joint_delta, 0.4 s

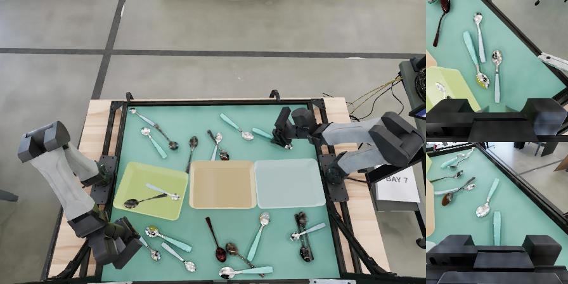R joints -52 77 18 15 -14 -12, 184 -251 13, 35 65 -67, 88 -48 -1, 37. L joints -59 85 47 -39 -13 -17, -201 333 62, -9 -30 -95, -72 67 -14, 37. Camera -297 19 1019, 42 0 -91, -1 -100 -1

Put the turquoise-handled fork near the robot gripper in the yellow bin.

R500500500500501504497 L503506501502502498499
